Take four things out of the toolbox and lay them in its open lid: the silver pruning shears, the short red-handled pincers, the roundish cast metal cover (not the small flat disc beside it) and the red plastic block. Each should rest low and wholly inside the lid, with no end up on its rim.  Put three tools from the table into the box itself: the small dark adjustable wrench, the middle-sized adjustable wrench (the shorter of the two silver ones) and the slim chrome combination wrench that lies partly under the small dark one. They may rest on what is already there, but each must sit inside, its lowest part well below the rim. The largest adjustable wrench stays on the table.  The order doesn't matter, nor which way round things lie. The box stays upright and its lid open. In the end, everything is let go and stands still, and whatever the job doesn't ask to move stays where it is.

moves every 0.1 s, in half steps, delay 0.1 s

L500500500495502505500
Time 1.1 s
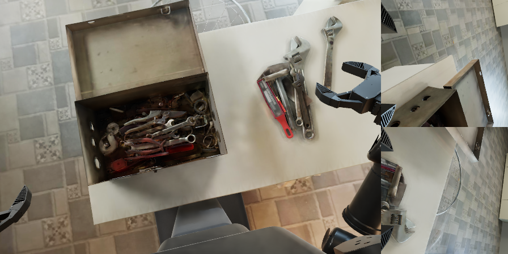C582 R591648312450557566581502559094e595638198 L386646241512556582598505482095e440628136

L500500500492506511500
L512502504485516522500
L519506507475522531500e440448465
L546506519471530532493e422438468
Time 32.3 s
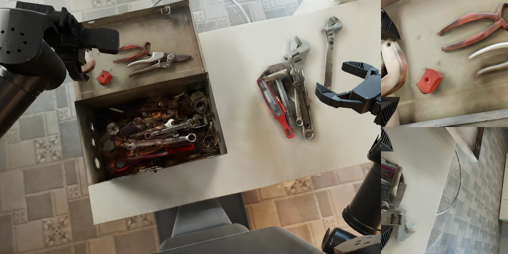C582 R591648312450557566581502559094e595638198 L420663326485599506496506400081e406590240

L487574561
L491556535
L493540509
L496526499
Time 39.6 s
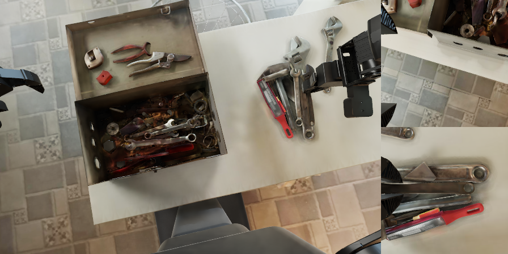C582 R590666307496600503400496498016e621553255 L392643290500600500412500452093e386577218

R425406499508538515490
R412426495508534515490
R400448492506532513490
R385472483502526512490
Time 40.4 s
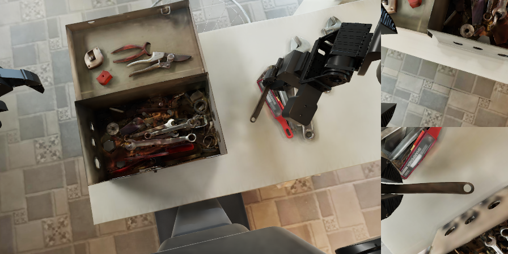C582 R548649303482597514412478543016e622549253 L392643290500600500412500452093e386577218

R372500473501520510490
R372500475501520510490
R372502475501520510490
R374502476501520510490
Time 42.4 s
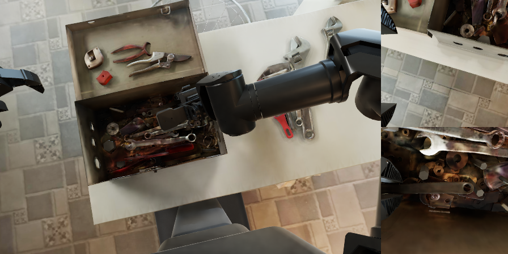C582 R489685301464589527466460585024e580587281 L392643290500600500412500452093e386577218

R500500498500500500505
hold
hold
hold
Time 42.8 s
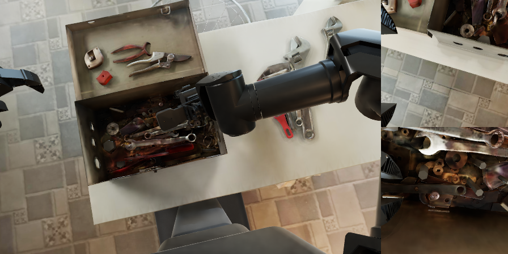C582 R489685301463589527466460585028e580586281 L392643290500600500412500452093e386577218

hold
R507488495
R511472492
R516434488501488490500
R520402485503478480500
R522384489504470472500
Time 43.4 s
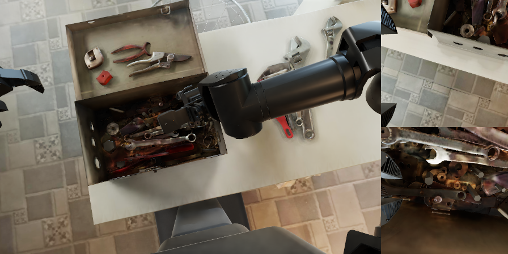C582 R492677298467591525460463584028e582579281 L392643290500600500412500452093e386577218

R528386490503462466500
R548406507504462470500
R568430516504468474500
R599464527499474476500
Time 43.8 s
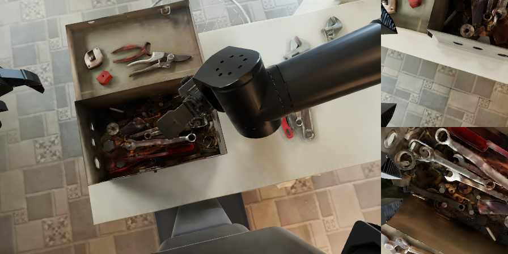C582 R503655296484597518430476568028e583554280 L392643290500600500412500452093e386577218

R610482534499476480500
R628496539499480480500
R628498539497480481500
R630500539496482483500
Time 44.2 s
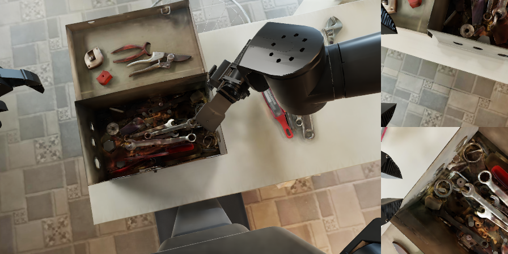C582 R523653301494599514417487555028e595545273 L392643290500600500412500452093e386577218

R629500541496482483500
R626502538495482481500
R625502540494480483500
R618516537494480483500
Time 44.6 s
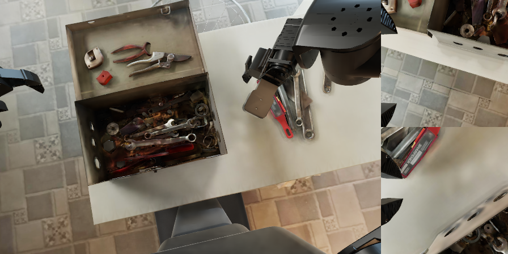C582 R551654309505599510407501538028e607545266 L392643290500600500412500452093e386577218

R614528535494480483500
R603546527490478482500
R598562524489480480500
R592572519489478480500
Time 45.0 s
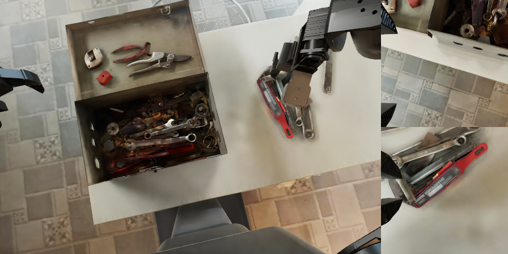C582 R570661314515599506404513524028e609547265 L392643290500600500412500452093e386577218

R590574517488476482500
R583568514488480484500
R573558513490484484500
R549540509494488489500
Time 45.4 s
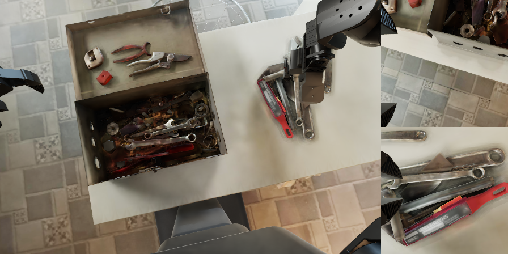C582 R586675318525597502403525506028e602554272 L392643290500600500412500452093e386577218

R532526505495492493500
R516510504
R508502501
R504500501
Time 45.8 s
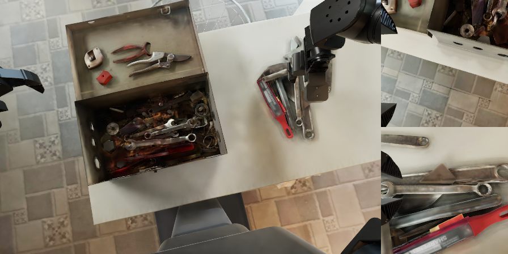C582 R592679319529596500404529500028e599558275 L392643290500600500412500452093e386577218

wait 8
R502512500
R504526501
R506540501500498500500
R508548501
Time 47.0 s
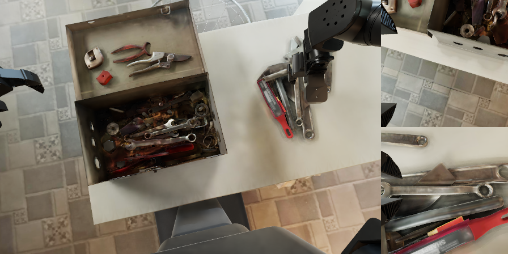C582 R593683318529596500404529500028e598560275 L392643290500600500412500452093e386577218

R508540499
R508530501
R503518505
R502510502
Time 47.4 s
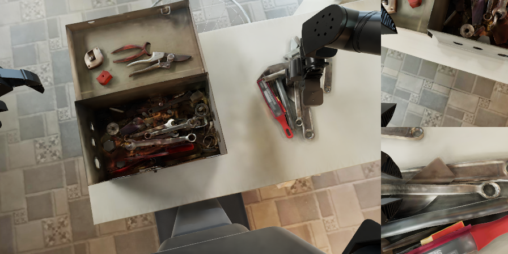C582 R595691318530596500404530499028e597565277 L392643290500600500412500452093e386577218

R497502504500498500472
R497500504500498500472
R498498502502500500481
R500498502502500500485
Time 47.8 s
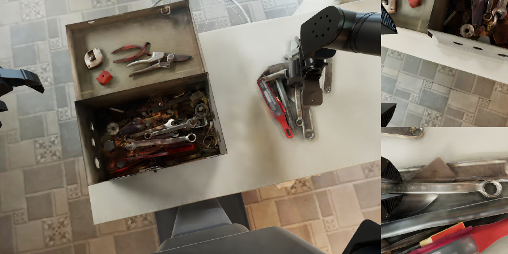C582 R595691319530596501405530499017e596565277 L392643290500600500412500452093e386577218

R498500502500500500484
R498500502500500500484
R500492502
R500484502
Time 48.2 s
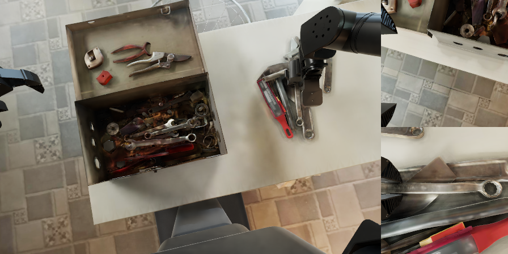C582 R595691318530596501405530498017e597565277 L392643290500600500412500452093e386577218

R498456502
R498436502
R495442503
R495458503
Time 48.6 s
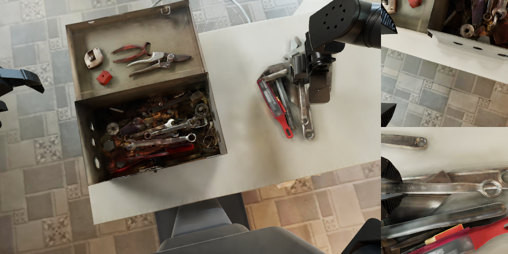C582 R595682319530595501405530498017e599560275 L392643290500600500412500452093e386577218

R496480499
R496492501
hold
hold
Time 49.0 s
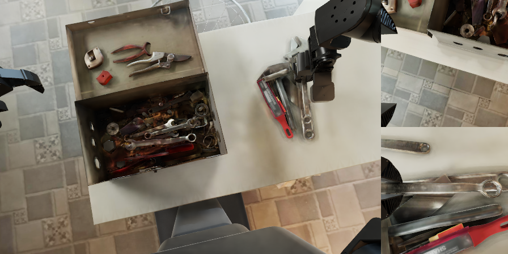C582 R595679319530595501405530498017e601557273 L392643290500600500412500452093e386577218

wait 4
R488488498504506503490
R478476497505510505490
R452450493512520512490
R430428492518532517490
R413412489519536523490
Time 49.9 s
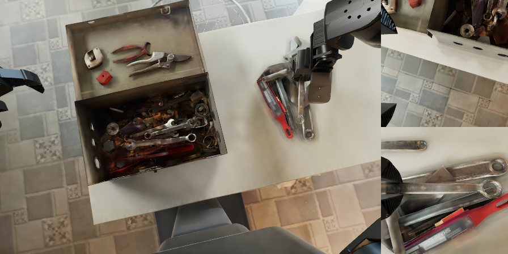C582 R587669317524597504404523517017e608553267 L392643290500600500412500452093e386577218

R409406489519536525490
R405412486517536525490
R403418484517536523490
R396436479513530522490
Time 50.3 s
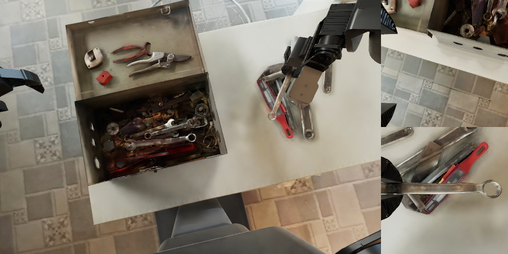C582 R571654315511599511410506543017e617549259 L392643290500600500412500452093e386577218

R389454474511526522490
R383476469508524517490
R378492462506520515490
R376500462504518515490
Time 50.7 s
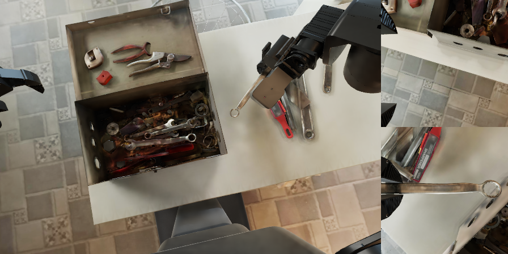C582 R545645309499598518423488563017e613548261 L392643290500600500412500452093e386577218

R375502460504518515490
R374500462504518517490
R373500459504516517490
R376502466504518517490
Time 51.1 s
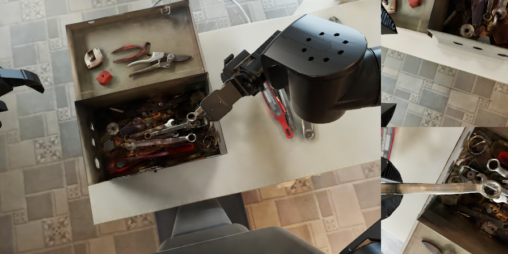C582 R523645303492598521434479573017e600549271 L392643290500600500412500452093e386577218

R376506464502518516490
R397522475501520518490
R413538483501520520490
R446566496499524518490
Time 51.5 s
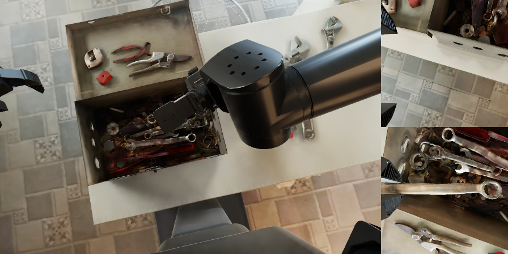C582 R499649297482595526451469581017e583565281 L392643290500600500412500452093e386577218

R463582505499526520490
R484598510499528520490
R490604513497528520490e509596481
R494604515497526518490e511578477
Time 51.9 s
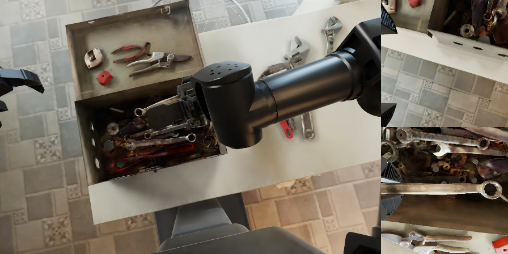C582 R493668299473591531472462588017e581587280 L392643290500600500412500452093e386577218

R495598520499526518490
R499576506499516510490
R502550500497506504490
R495524503
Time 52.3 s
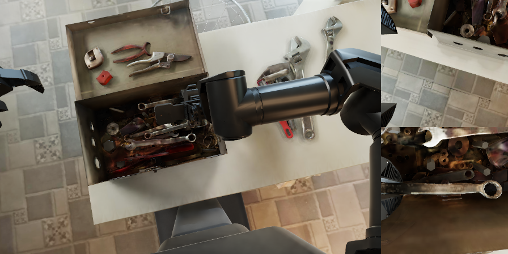C582 R492682302469589534486461591017e582598276 L392643290500600500412500452093e386577218

R502516502
R500508502500500500514
R500502502500500500511e495490505
R500500502500502500509e495490505
